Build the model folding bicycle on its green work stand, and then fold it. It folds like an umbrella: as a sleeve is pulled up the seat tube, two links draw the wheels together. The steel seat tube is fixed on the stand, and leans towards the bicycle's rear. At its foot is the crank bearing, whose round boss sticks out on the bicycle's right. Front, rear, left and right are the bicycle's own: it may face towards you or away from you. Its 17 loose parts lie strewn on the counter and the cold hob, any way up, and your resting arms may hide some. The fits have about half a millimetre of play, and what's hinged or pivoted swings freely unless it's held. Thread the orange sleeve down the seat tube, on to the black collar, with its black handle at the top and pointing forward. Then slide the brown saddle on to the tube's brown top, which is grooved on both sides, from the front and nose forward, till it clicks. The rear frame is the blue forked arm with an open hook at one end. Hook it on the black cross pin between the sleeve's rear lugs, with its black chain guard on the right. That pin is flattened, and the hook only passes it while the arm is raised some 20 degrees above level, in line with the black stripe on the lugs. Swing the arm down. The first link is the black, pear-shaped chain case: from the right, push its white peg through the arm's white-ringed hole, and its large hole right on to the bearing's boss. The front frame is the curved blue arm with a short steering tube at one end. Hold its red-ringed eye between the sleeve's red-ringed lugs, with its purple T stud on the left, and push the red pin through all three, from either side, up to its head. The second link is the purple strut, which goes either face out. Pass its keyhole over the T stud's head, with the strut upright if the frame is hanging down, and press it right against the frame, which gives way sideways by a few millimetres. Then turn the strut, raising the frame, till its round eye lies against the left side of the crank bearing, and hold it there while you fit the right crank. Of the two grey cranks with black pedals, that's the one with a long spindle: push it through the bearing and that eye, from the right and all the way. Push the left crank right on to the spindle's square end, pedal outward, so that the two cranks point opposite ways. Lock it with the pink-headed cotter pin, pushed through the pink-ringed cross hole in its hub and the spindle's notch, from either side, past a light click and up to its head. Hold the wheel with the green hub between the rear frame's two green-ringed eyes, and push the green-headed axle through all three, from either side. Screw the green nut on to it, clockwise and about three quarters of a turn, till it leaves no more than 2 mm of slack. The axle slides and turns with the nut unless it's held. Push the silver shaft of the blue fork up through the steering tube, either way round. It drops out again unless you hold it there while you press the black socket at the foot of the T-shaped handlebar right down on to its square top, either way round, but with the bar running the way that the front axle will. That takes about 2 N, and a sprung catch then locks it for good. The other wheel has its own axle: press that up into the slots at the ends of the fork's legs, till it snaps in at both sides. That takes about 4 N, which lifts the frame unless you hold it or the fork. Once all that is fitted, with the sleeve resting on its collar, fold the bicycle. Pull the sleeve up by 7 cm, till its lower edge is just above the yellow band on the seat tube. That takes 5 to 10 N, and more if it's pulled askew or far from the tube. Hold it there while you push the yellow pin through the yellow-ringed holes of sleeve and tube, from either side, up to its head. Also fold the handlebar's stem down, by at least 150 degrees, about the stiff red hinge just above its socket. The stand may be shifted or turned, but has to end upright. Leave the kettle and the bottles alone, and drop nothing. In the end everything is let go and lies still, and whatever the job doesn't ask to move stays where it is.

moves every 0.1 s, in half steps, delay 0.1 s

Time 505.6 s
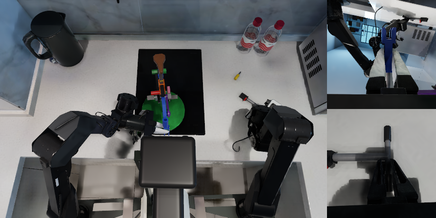C571 R610732323546564562579503439008 L506703296593534489504519598006

L501494498
L501494498
L505494497506500494495
L508494496512498489495
L504492495509500492495
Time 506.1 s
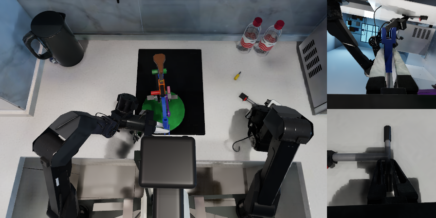C571 R610732323546564562579503439008 L507703297594532491504516599006

L500488494
L502486494
L507484492
L508486496
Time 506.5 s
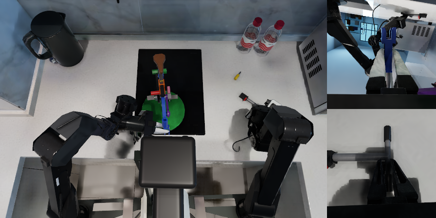C571 R610732323546564562579503439008 L506704297595531493503514599006

L509486499
L504484499
L501484498
L501484496
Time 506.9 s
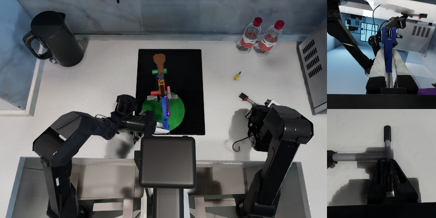C571 R610732323546564562579503439008 L507703297594532492503515599006

L504482495
L503476497
L504470499504502495495
L504466499504502495495
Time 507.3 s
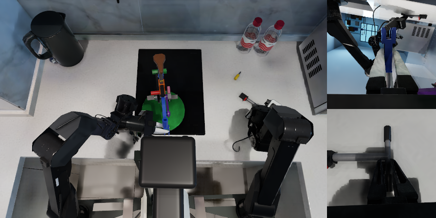C571 R610732323546564562579503439008 L506704297594532492503516599006

L506466502504502493495
L506462502507502492495
L506456502507502492495
L505452504507502492495
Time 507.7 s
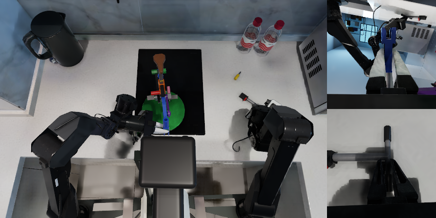C571 R610732323546564562579503439008 L506703297594533492503517598006

L507448504509502490495
L500500500500500500495
L500500500
L502496501
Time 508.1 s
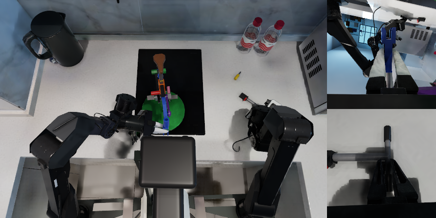C571 R610732323546564562579503439008 L506703297593535492502519598006

L502494501
L503494499
L501500498
L501506496
L503514497
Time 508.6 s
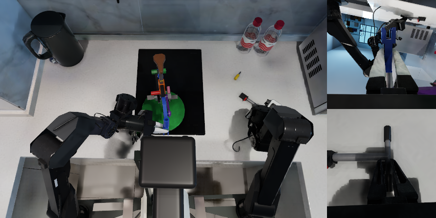C571 R610732323546564562579503439008 L506703297594534492502518598006

L504520495
L502526492
L502528492
L502526492
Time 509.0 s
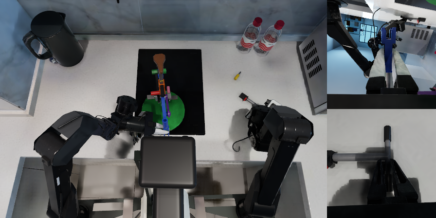C571 R610732323546564562579503439008 L506706296594533492502517599006

L502524494
L501516496
L501508496
hold
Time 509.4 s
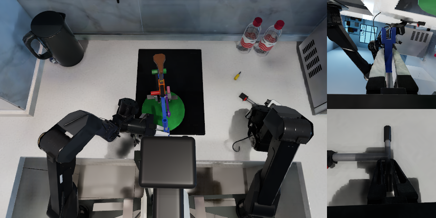C571 R610732323546564562579503439008 L506710296594533492503517598006

hold
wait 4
L504500499503500499495
L506500500504498495495
L507502498504498493495
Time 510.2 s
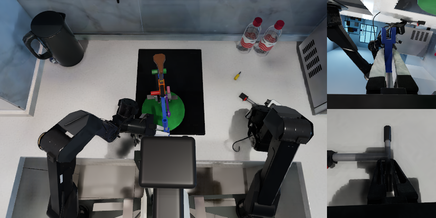C571 R610732323546564562579503439008 L507710296594532493502516599006

L506504495504500495495
L506504495
L503502497
hold
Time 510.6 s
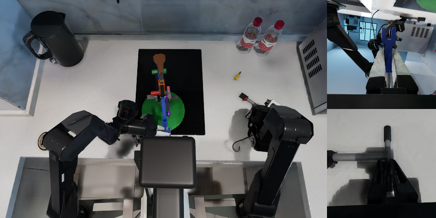C571 R610732323546564562579503439008 L507710296595530494502513599006

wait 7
L499496502
L499492502503500499495
L497492503
L493494502
L498494499
L504492499
L505492504
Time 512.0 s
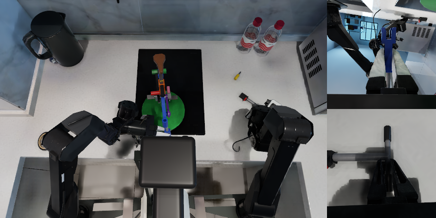C571 R610732323546564562579503439008 L507710295595529493503514599006

L505494510
L496494511
L491494508
L491494501
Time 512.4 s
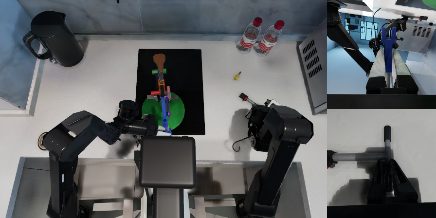C571 R610732323546564562579503439008 L508710295595529493503513599006

L494490498
L500492500
L507494504
L504492508
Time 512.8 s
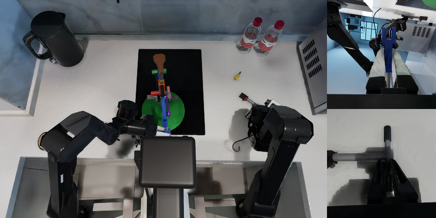C571 R610732323546564562579503439008 L507709295595529493503514599006

L499490510
L497492510
L498494508
L498494508
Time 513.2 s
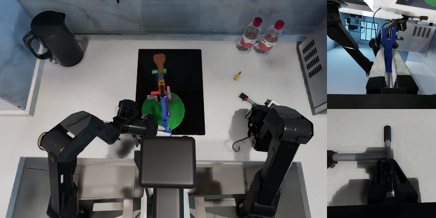C571 R610732323546564562579503439008 L508709295595530493503514599006

L498494508
L498494508
L496496507
L496496507
L498494506
L498494506
L498494506
L498496506
L498496506
L498496506
L496496505
L498496506
L498496506
L499496504
L499496504
L499496504
L497496503
L499496504
L499496504
L499496504
L499496504
L499496504
L497500503
L497504501501500498495
L497504501
L497504501
L497498501
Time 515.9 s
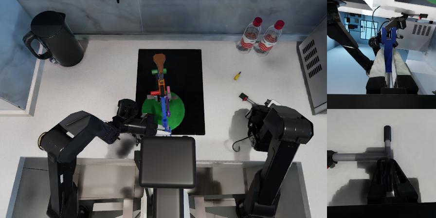C571 R610732323546564562579503439008 L508708296596528493503513599006

L497492501
L499488504
L498484506
L498480506
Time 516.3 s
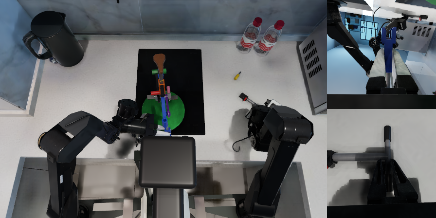C571 R610732323546564562579503439008 L508708296595529493503514599006

L498480506
L498478506
L499474508
L501468511506500495495
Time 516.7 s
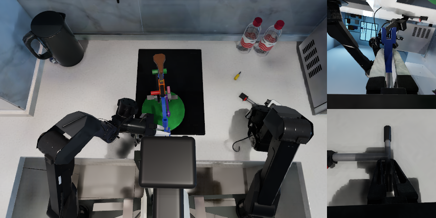C571 R610732323546564562579503439008 L507707295595531492503516599006

L503464511506500494495
L502458513509498492495
L500500500500500500495
L500500500
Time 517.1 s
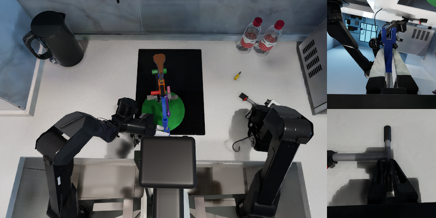C571 R610732323546564562579503439008 L507707295594532491503518598006

L499496502
L499496502
L501496503
R500494500 L500500500
R500488500 L500504500
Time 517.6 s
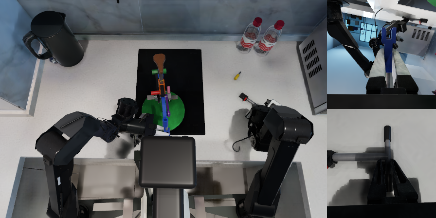C571 R610732323546564562579503439008 L507707295594532491503518598006

R498476499 L499506497498500499495
R496466501503498499493 L497510495
R479450512505486497493 L495506490494500500495
R464434522506474494493 L494504486491500501495
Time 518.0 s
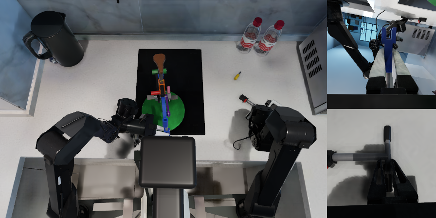C571 R609731321545567559580500440008 L507707294595531491503518598006

R434424538507452490493 L492500485491500501495
R413420548507436485493 L493498483489500501495
R391418552510422480493 L495496490494500500495
R379414552514412475493 L496496492
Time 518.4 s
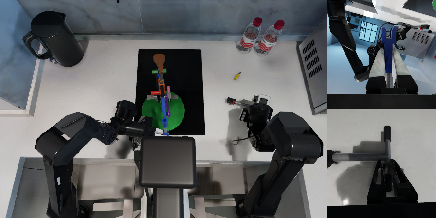C571 R596723324527568568596489474008 L506708292594531489503525597006

R372412541521410473493 L497498497
R372408533526410472493
R373402518530412472493
R376396509536414474493
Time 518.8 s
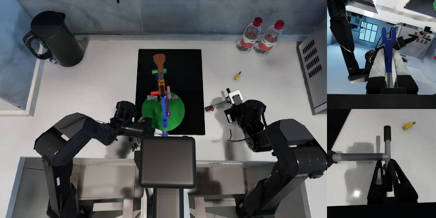C571 R571712329491563577588468536008 L505707291594532489503525597006

R380392496544416474493
R383390486550418476493
R389388473553422477493
R394384464560422477493
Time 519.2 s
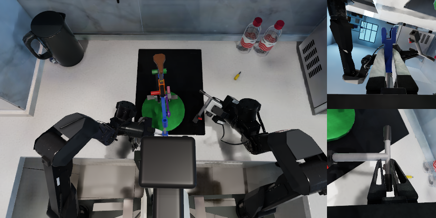C571 R548698325456551573543441568008 L505707291594531489503525597006

R401380454565426481493
R410380446567430486493
R421382437570434491493
R431384432571438493493
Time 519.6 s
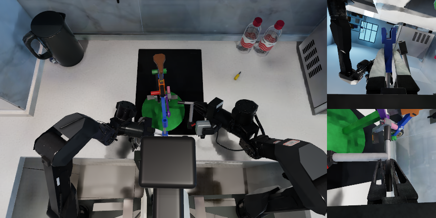C571 R529682314426536558497413550008 L505707291594531489503525597006

R448396439564450497493
R462406448554462502493
R477430466538476506493
R488444479527486507493
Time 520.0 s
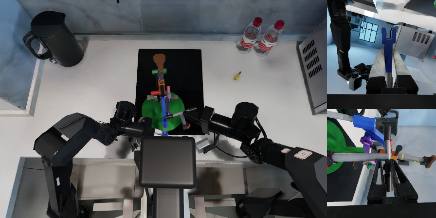C571 R519669302411523540480403513008 L505707291594531489503525597006

R496458492519496506493
R501464498512500508493
R502468501510500507493
R501468503510500507493
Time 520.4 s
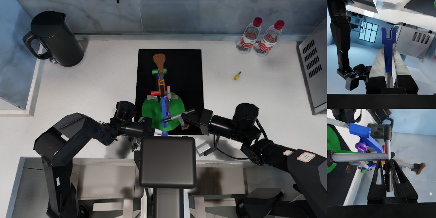C571 R518667300409521537480402507008 L505707291594531489503525597006

R501468503510502507493
R503470503511502506493
R503470503511502506493
R501470503510502507493
R501470503510502507493
R501470503510500507493
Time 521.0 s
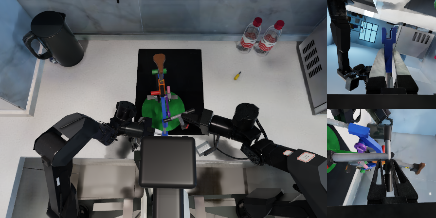C571 R518667300409521537480402506008 L505707291594531489503525597006

R502470501509500505493
R503470503509502505493
R503470503510502507493
R503468503512502508493
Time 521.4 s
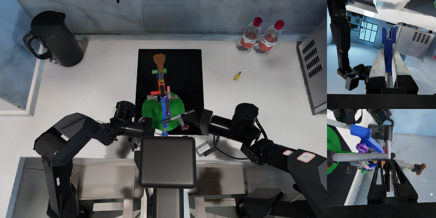C571 R518667300409521536480402507008 L505707291594531489503525597006

R503468503510502507493
R503470503509502505493
R503470503511502506493
R503468503510502507493
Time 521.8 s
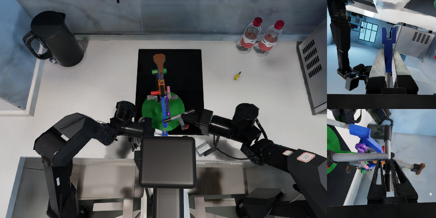C571 R518667300409521536480402507009 L505707291594531489503525597006

R503468503510502507493
R503468503510502507493
R503468503510502507493
R503468503510502507493
R503470503511502506493
R503470503511502506493
R501470503510502507493
R501470503510502507493
R501470503510500507493
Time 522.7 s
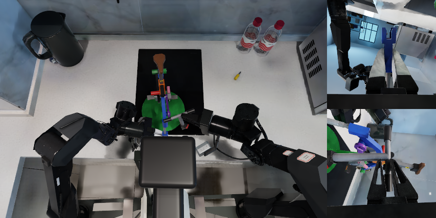C571 R518667300409521537480402506009 L505707291594531489503525597006

R501470503509500505493
R503470503509502505493
R503470503510502507493
R503468503510502507493
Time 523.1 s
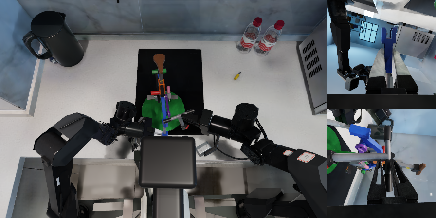C571 R518667300409521536480402507009 L505707291594531489503525597006

R503470503511502506493
R503470503511502506493
R503470503510502507493
R503470503510502507493
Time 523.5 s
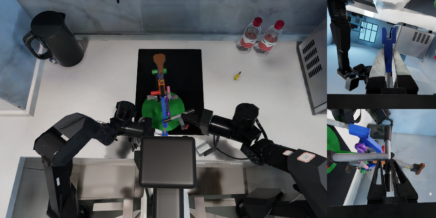C571 R518667300409521537480402506009 L505707291594531489503525597006

R503470503510502507493
R503470503511502506493
R503470503511502506493
R503470503508502507493
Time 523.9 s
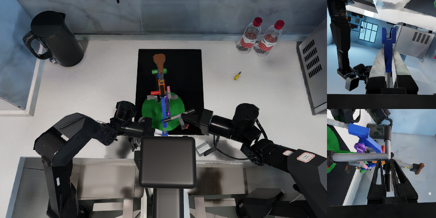C571 R518667300409521537480402506009 L505707291594531489503525597006

R503470503508500507493
R503470503511500506493
R503470503511502506493
R503470503510502507493
R503470505510502507493
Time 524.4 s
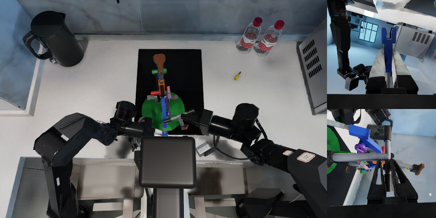C571 R517667300409521536480402506009 L505707291594531489503525597006

R503470505511502506493
R503470503509502505493
R503472503508502507493
R503468505510502507493
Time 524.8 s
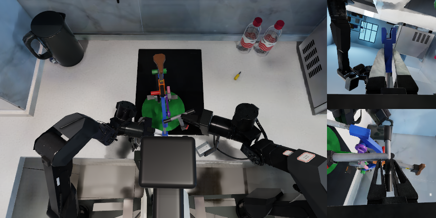C571 R517667300409521536480402507009 L505707291594531489503525597006

R503468505510502507493
R503470503511502506493
R503472503511502506493
R503472503508502507493 L504502499497500501495
R503472503508502507493 L507504498
R503470505511502506493 L507504498
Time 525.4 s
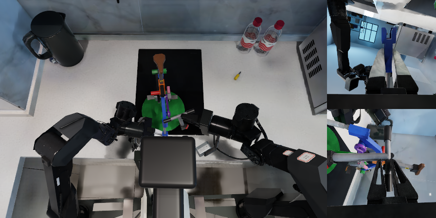C571 R517667300409521536480402506009 L505707291594531489503526597006

R503470505511502506493 L505502497
R503470503510502507493 L504502501
R503470503510502507493 L504502501
R503470505511502506493
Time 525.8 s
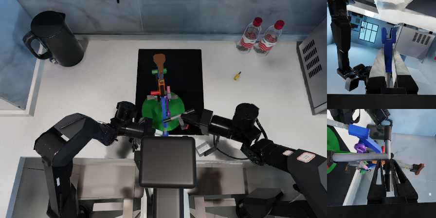C571 R517666300409521536480402506009 L506707290594531488503526596006

R503472503509502505493 L502504501
R503472503508502507493
R503470503510502507493
R503470505511502506493
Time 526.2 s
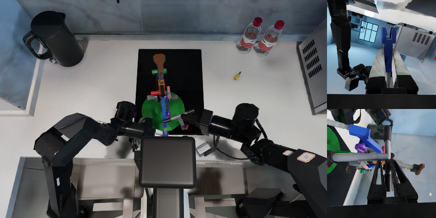C571 R517667300409521536480402506009 L506707290594531488503526596006

R503472505511502506493
R503472503508502507493
R503472503508502507493
R503470503511502506493
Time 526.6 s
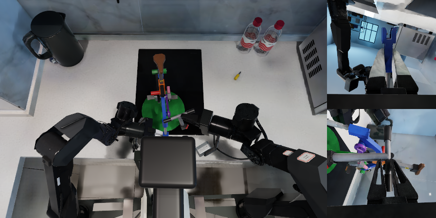C571 R517667300409521536480402506009 L506708290594532488503527596006

R503470505511502506493
R503470503508502507493
R503470503508502507493
R503470503511502506493
R503470503511502506493
R503470503510502507493
R503470503510502507493
R503470503510502507493
R503470503509502505493
R503470503509502505493
R503470503510502507493
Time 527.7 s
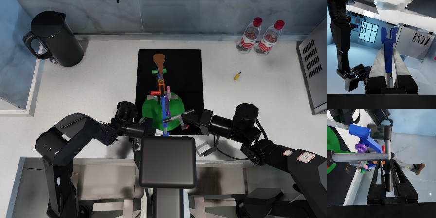C571 R518667300409521536480402507009 L506708290594532488503526596006

R503468505512502508493
R503468505510502507493
R503472503509502505493
R503472503509502505493
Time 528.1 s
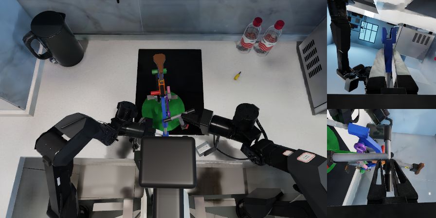C571 R518666300409521537480402506009 L506708290594532488503526596006

R503470503510502507493
R503468503510502507493
R503470503510502507493
R503470503511502506493
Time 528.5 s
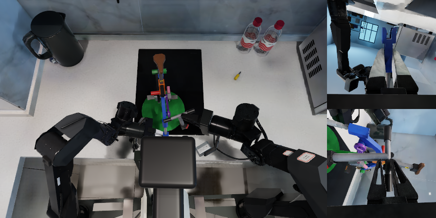C571 R518666300409521537480402506009 L506708290594532488503526596006

R503470503511502506493
R503470503508500507493 L502498501
R501470503508500507493 L502494501
R503470505511502506493 L502494501
R503470505511502506493 L499494502
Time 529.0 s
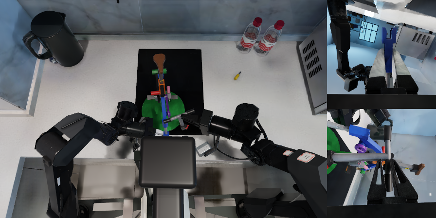C571 R517667300409521536480402506009 L506707291594531488503526596006

R503470505510502507493 L497496501
R503470505510502507493 L496496501
R503472503511502506493 L497494501
R503470503509502505493 L500492500
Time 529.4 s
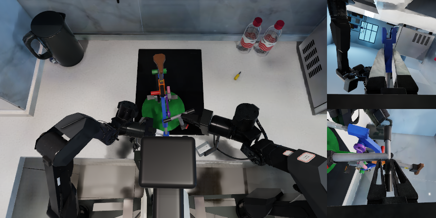C571 R517666300409520536480402506009 L506707291594532488503527596006

R503472503508502507493 L499494502
R503470505510502507493 L501496504
R503470505511502506493 L499494504
R503472503509502505493 L495492503
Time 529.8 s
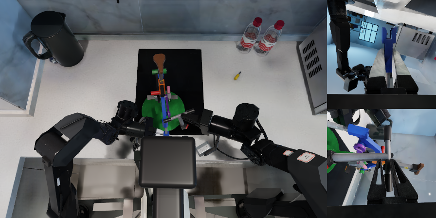C571 R517666300409520536480402506009 L506707291594532488503527596006

R503472503508502507493 L494494498
R503470505510502507493 L496492499
R503470505511502506493 L498492499
R503470505511502506493 L501492503
